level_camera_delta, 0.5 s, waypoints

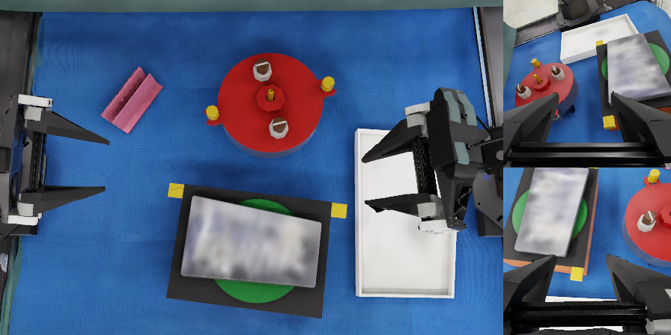R 145 569 108, -78 63 -6, -3 6 100, 51. L -201 538 121, 95 32 -4, -14 30 -94, 53. Camera 792, -2 98 21, 100 2 0

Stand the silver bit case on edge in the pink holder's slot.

R476536448499506442489 L500551473559502507483
